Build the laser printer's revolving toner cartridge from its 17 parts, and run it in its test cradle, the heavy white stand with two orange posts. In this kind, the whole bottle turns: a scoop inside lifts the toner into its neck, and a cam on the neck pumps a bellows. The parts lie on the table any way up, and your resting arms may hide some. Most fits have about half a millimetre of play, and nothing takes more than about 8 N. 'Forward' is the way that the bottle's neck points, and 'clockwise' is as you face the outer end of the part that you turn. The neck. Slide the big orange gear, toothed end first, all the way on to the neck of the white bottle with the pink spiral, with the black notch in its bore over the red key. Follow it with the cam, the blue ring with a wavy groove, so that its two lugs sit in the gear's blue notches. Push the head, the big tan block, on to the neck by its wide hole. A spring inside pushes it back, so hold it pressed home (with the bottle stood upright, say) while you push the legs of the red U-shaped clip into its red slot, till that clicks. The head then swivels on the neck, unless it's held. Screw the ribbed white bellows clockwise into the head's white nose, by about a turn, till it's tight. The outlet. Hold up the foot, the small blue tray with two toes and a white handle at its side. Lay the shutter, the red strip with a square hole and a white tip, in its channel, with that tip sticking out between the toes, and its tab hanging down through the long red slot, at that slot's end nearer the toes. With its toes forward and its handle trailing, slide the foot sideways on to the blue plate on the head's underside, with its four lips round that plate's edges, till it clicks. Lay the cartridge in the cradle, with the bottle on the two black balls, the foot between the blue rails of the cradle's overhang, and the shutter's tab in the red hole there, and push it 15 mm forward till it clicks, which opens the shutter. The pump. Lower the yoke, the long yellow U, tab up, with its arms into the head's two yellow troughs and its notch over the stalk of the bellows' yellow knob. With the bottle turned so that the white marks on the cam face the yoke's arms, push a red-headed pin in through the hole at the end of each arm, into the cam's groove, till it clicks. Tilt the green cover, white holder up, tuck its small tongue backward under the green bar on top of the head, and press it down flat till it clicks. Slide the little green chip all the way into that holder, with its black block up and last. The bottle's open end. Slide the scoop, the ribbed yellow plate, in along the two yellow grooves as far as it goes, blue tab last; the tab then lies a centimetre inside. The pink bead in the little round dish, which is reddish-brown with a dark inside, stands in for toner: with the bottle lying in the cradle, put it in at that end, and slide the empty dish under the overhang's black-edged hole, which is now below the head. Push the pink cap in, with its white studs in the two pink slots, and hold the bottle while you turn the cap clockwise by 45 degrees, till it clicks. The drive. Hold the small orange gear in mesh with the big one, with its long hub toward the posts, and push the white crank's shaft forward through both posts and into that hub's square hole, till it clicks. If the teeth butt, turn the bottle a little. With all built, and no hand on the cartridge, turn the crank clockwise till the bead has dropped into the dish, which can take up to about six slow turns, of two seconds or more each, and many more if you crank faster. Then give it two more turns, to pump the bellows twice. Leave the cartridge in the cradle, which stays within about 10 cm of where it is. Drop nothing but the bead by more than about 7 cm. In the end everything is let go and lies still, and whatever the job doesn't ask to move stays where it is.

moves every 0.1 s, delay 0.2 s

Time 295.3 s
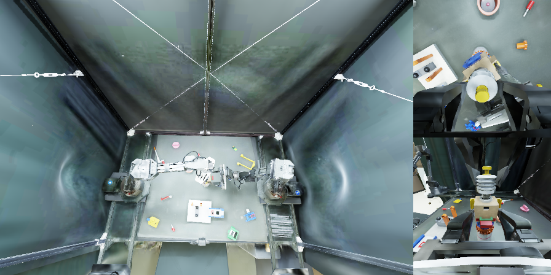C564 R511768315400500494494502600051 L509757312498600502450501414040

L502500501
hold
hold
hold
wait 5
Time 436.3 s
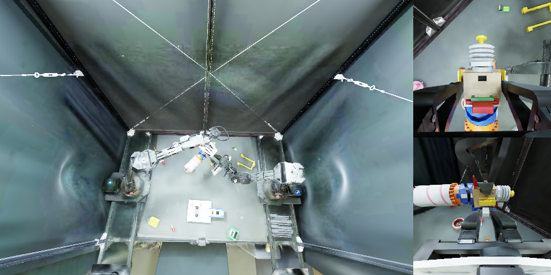C564 R517760350430514570571500570015 L512752353520596521428500569052

R497498501 L501500498
R497499501 L502500498
R498498501 L502500498
R498499500 L501500498
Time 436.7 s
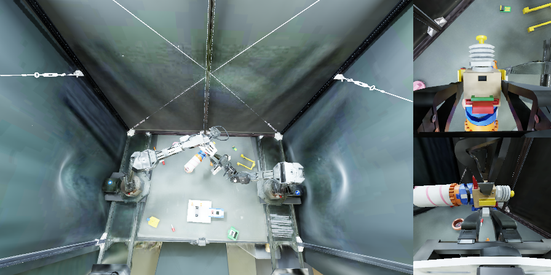C564 R516760350431514571571500570015 L511752354519596521428499569052

L501500498
R498498500 L502500497
R499498500 L502500498
R498498500 L502500498
R498498500 L502499498
R498498500 L502499498
R498499501 L502499498
R498499501 L502499498
R497498502 L503500497
R497499502 L502499497
R497498502 L502499497
R497498500 L503500496
R498498500 L504500495
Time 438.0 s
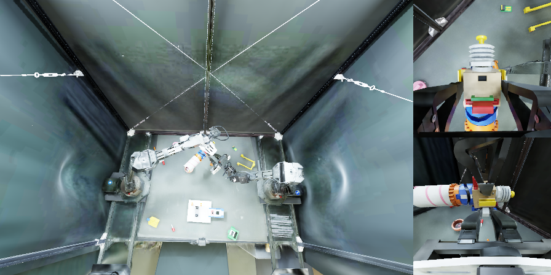C564 R516760351431514571571500570015 L511752354519596522428499569052

R498498500 L504500495
R498498500 L504499495
R498498500 L504499495
R498498500 L504499495
R498498500 L504499495
R500498499 L504499495
R501498497 L504499495
R503498496 L504499495
R504498494 L504499495
R505498495 L504499495
R506498494 L503499495
R506499494 L503499496
R506499494 L503500497
R505499494 L502500498
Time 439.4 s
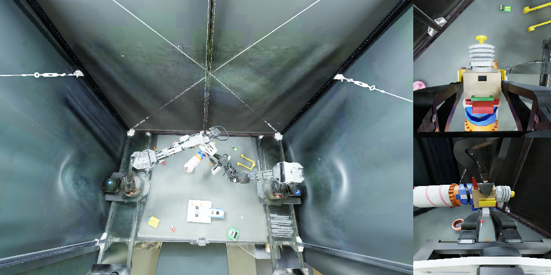C564 R516760351431514571571500570015 L511752354519596521428499569052

R505498495 L502500498
R504499496 L502500499
R504499497
R504499497
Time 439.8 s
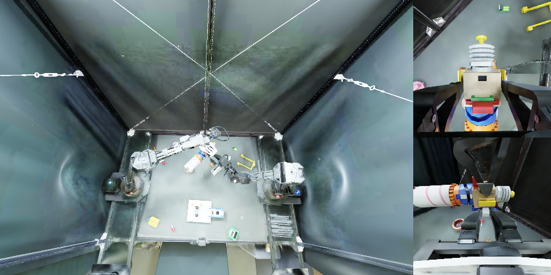C564 R517759350431514571571500570015 L512752353520596521428500570052

R504499497
R504499497
R504499497
R505499496
R505499495
R505499496
R506500497 L499500503
R505500497 L498501503
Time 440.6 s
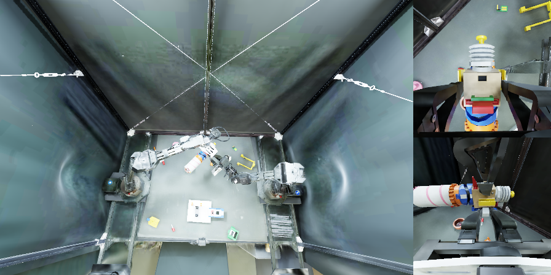C564 R517759349430514570571500570015 L512752352521596520428501570052

R505501497 L498501504
R504501498 L497501505
R504501499 L497501506
R503501499 L496501507
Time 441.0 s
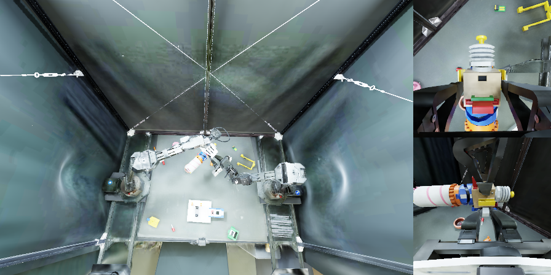C564 R518759348430513570571500571015 L513751351521596520429501570052

R503501500 L496502507
R503502500 L496501507
R503502500 L496501507
R503502500 L496501507
R503502500 L496501506
R503502500 L497501505
R503502500 L497501505
R502502500 L497501505
R502501500 L497501505
R501502500 L497501505
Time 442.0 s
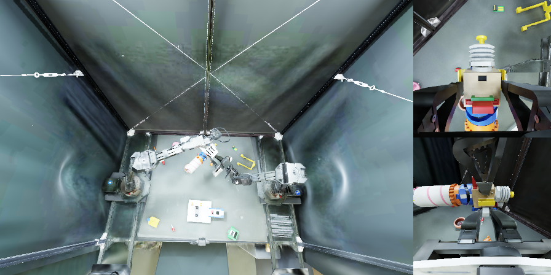C564 R519759347430513570571500571015 L513751351522596519429502570052

R502502500 L496501505
R501501500 L496502505
R501502500 L496501505
R501502500 L497501505
R501502500 L496501505
R501502500 L496502505
R501502500 L496501505
R501502500 L497501505
R501502500 L496501505
R501502501 L496502505
R500500500 L496501506
L496501506
L496501506
L496501506
L496501506
R500501501500500500516 L496501506
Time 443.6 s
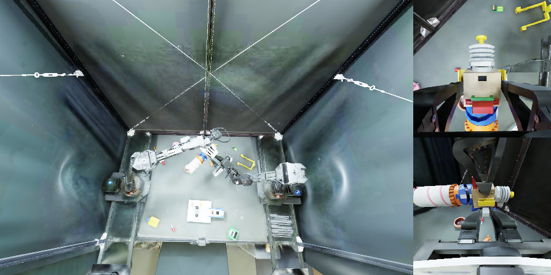C564 R519759347430513570571500570015 L513751351522596519429502571052

R500501500500500500516 L496501506
R500500500500500500512 L497501506
hold
L502501497
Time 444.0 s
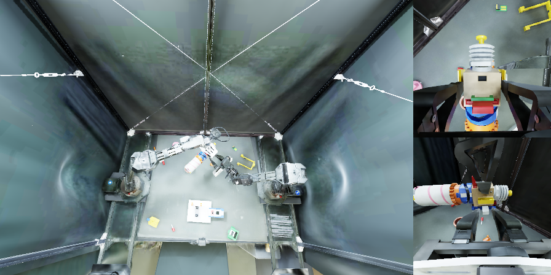C564 R519759347431514571571500570028 L512751352520596520428501570052

L503501496
R499501499 L503501496
L503501496
R498500499 L503501496
L503501496
L502501496
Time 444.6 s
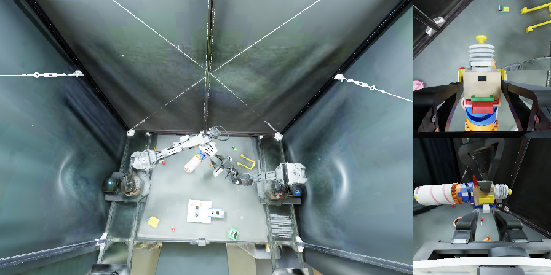C564 R519759347431513571571500570029 L512751353520596521428500569052

L501501497
L501501497
L501501497
L501501497
L501501497
L500501497
L500501497
L500501497
L500501498
L500501498
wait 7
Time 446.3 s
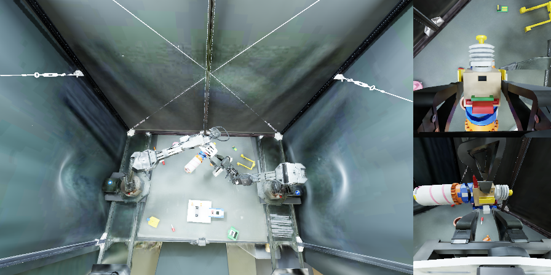C564 R519759347431514571571500570029 L512751353520596520428501570052

R509498490
R519496481
R524497470499498500500
R524499464499497500500
R518503461497495500508
R512507458495492500508
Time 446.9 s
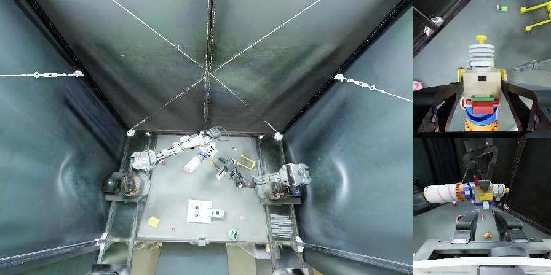C564 R524757341430513570571502570029 L512752353520596520428501570052

R508508459494491500505
R510507460493491500508 L506489492500503499490
R512506459492491500507 L511479484500505499490
R513505460492491500505 L515473479500507498490
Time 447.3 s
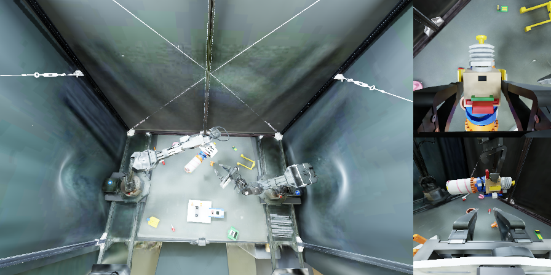C564 R528758328424516563565507576037 L512751352520596520428501570052

R515506460491491499508 L517480471500509499490
R517506460491490498508 L517487467500510499490
R517506461491489498505 L517491465500511499490
R518507463491489498508 L516493463499511498490
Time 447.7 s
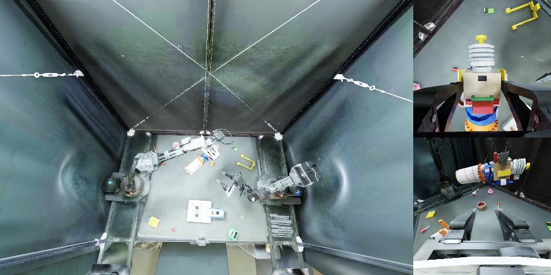C564 R531759314418521553557517581047 L516743344524595518434502575052

R518509463491488498507 L515496462499511498490
R518509464491488498500 L514497464500510499490
R518512465491488497500 L513499462500511499490
R518515465491488497500 L512501461500511499490
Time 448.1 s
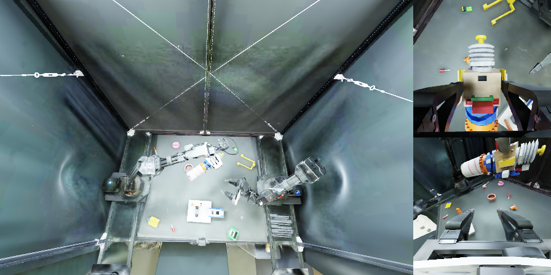C564 R536760301412526539546527585056 L522741331528595515445503584052

R517516466492488497500 L511501462500511499490
R516519467492487496500 L511502461499511499490
R516523467492487496500 L510503461499511499490
R516524468493487496500 L508504462500511499490
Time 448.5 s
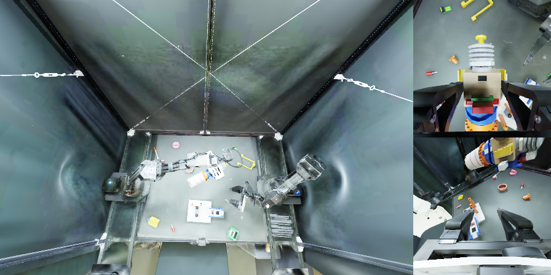C564 R541763289408531523534538586056 L525740317530595511457503590052

R515529469494487495500 L507505460500511499490
R514534471495487495500 L507507459500511499490
R513535473496488494500 L506509461499510500490
R514537477497489493500 L505511461500510501490
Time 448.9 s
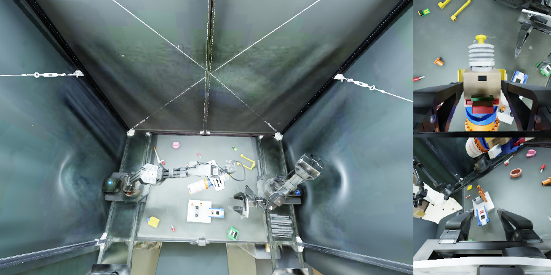C564 R544770278407535507524548584056 L528741303533594507469504595052

R515539480497490492500 L504512461500510501490
R515540483498490492500 L503510462500510500490
R517542486499491490500 L502512461499510500490
R518544489499492489500 L501516461499510501490
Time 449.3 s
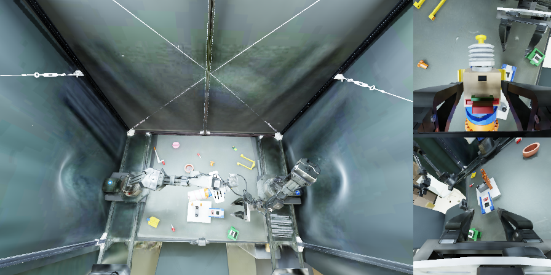C564 R547781270409541494518554582056 L529744289532595503481504598052

R519543491499492489500 L500519464500510502490
R515529495501494493500 L499524465501509503490
R510515500503496496500 L499526465501509504490
R507508502503498498500 L498527467500508504490
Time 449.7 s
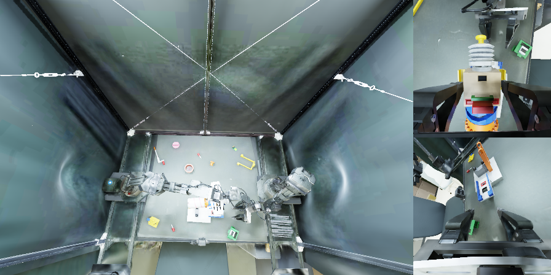C564 R551794265414549485518557580056 L529748276532595498493504600052

R506506503502499498500 L499533473501507505490
R505506503502499498500 L499535479501506505490
R505505503 L500536485502504506490
R505505503 L500533492501502505490
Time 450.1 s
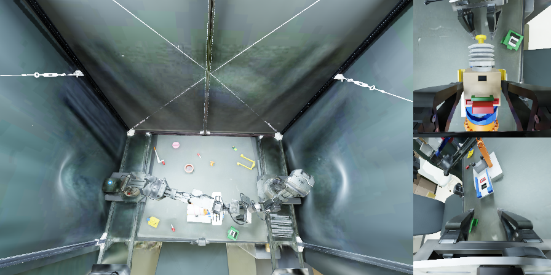C564 R551796265415550484518556581056 L528757264528596496502503600052

R505505503 L500529498501501503490
R505505503 L500524501
R505505503 L500514501
R505505503 L500508501
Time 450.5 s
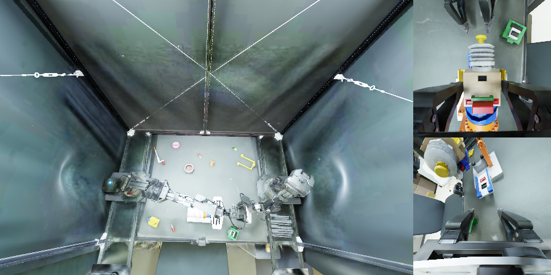C564 R552796264415550483518556581056 L528768261523597497505502600052

R505505503 L500505501
R505505503 L500504502
R505505503 L500501502
R505505503 L500499502
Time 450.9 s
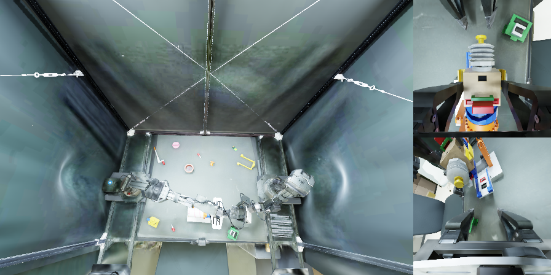C564 R552796264415550483518556581056 L528774261522598497505502600052

R504504503 L500498502
R503502503 L501497503
R501501501 L501493503
L501490503
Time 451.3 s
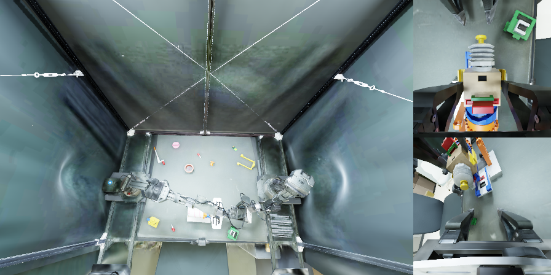C564 R552797265416551484518555581056 L528778261521598497505501600052

L501488503
L501488503
L501488503
L501488503
L501487503
L501487503
L500490502
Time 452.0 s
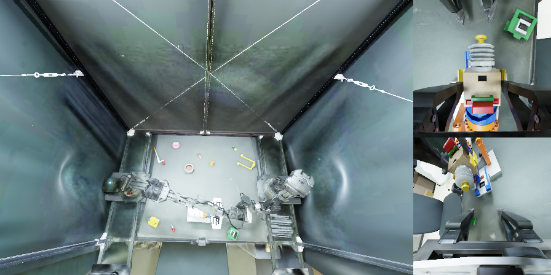C564 R553797265416552484518555581056 L528779261521598497505502600052

L500492502
L501493502
L501493502
L501493502
L501493502
L501493502
L500494501
L500494501
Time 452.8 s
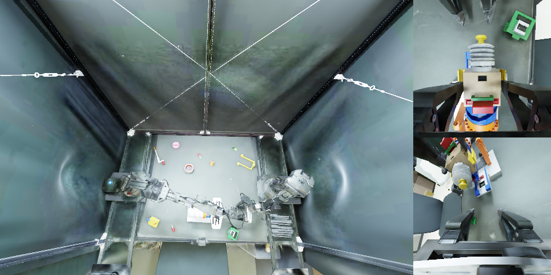C564 R553797265416552484518555582056 L528778261522598497506502600052

L500496501
hold
hold
hold
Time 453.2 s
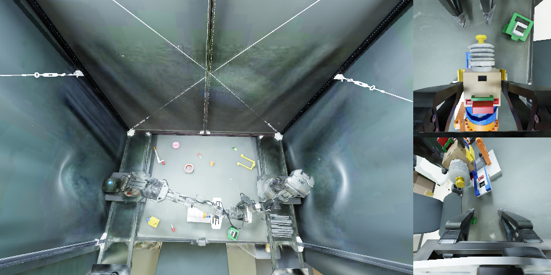C564 R553797265416552484518555582056 L528776261523597497506502600052

L499505503
L499510505
L500510505
L500510505501500499490
L500509505
L500508504
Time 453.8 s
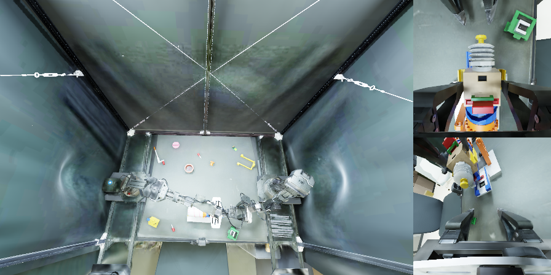C564 R553797265416552484518555582056 L528779262523597497506502600052

L500509503
L501509503
L501508503
L501506503
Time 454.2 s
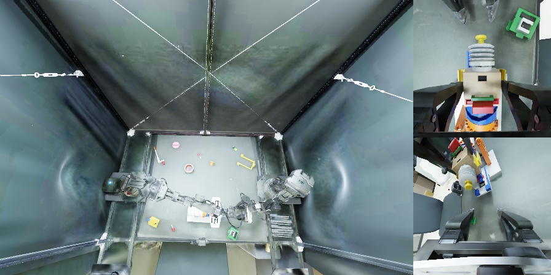C564 R553797265416552484518555582056 L527781262524597497506501600052

L501505504
L501503503
L501502503
L501502502
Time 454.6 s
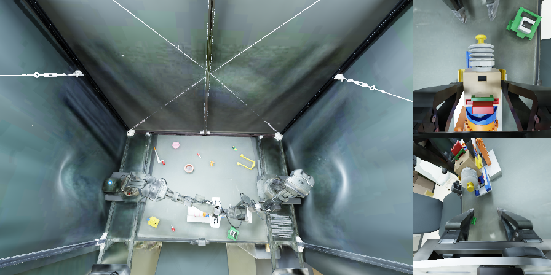C564 R553797265416552484518555582056 L528783262524597497506501600052

L501502502
L501502502
L501502502
L501502502
L501502502
L500502502
L500502501
hold
L499502500
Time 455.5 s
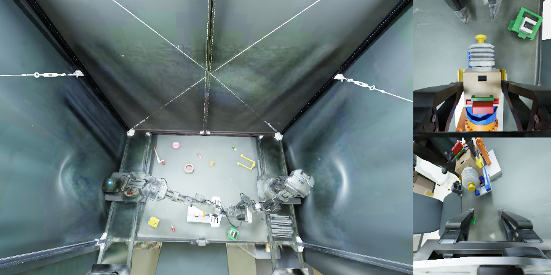C564 R553797265416552484518555582056 L528783263524597497506501600052

L499502500
L499502500
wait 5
L499503499
L498505499
L498506499
L499506499
L500505498
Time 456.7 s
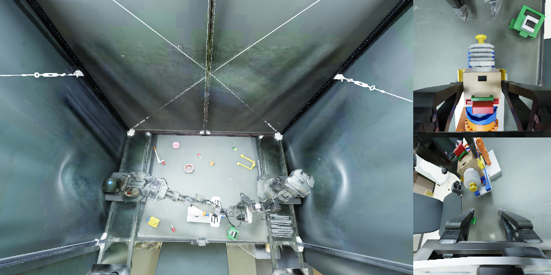C564 R553797265416552484518555582056 L527784263524597498506501600052

L500504498
L500506499
L499507499
L499505499
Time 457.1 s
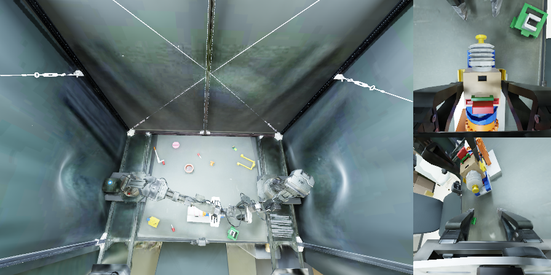C564 R553797265416552484518555582056 L527786263524597497506501600052

L499503499
L499502499
L499501499
L499502499
